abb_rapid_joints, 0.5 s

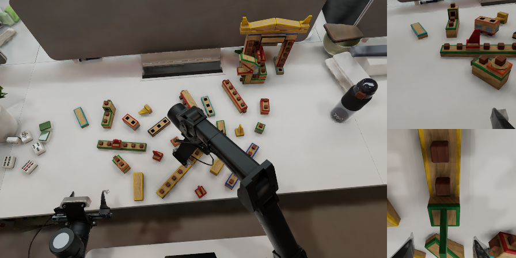R joints 36 135 126 -78 15 -99, 411 -69 72, 18 -18 -97, 71 70 0, 50. L joints 3 4 0 -12 0 7, 239 314 94, 95 3 -30, -1 -99 -11, 88. Camera 39 -28 903, 46 -1 -89, -7 -100 -2
T_ROB_R: MoveAbsJ [35.7,134.6,125.7,-77.7,14.8,-99.2], vmax, fine, tool0;
T_ROB_R: g_MoveTo 50.0;
T_ROB_L: MoveAbsJ [2.9,3.9,0.1,-11.7,0.0,7.2], vmax, fine, tool0;
T_ROB_L: g_MoveTo 87.8;

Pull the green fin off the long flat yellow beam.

T_ROB_R: MoveAbsJ [34.9,134.1,116.7,-69.2,14.5,-100.5], vmax, fine, tool0;
T_ROB_R: g_MoveTo 49.1;
